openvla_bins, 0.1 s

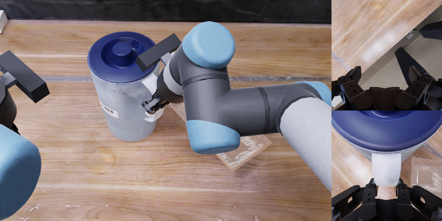R -14 -17 822, -29 29 91, 73 -55 40, 28. L -253 72 622, -1 58 81, 73 56 -40, 85. Camera 862, 0 -59 -81

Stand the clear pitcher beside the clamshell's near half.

139 131 121 128 121 118 0 128 128 128 128 128 128 255
